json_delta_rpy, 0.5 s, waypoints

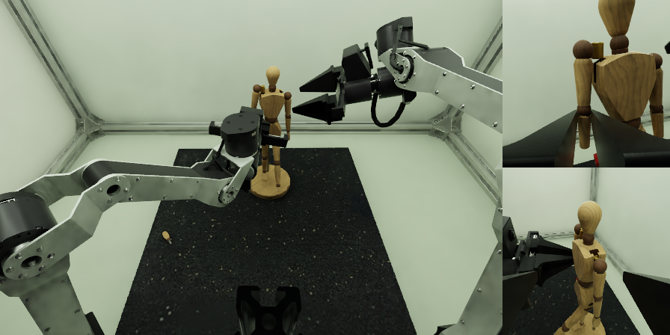R 442 -79 310, 25 90 -34, 96 -27 0, 88. L 458 28 260, 100 -8 -4, -9 -98 -16, 13. Camera -44 9 591, 70 4 -71, 3 -100 -3

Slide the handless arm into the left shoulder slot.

{"right": {"position": {"x": 0.1, "y": 0.0, "z": 0.1}, "rotation": {"roll": 0.1, "pitch": -0.1, "yaw": 0.0}, "grip": 0.99}, "left": {"position": {"x": -0.3, "y": -1.8, "z": -6.6}, "rotation": {"roll": 0.0, "pitch": 0.1, "yaw": -0.1}, "grip": 0.00}}
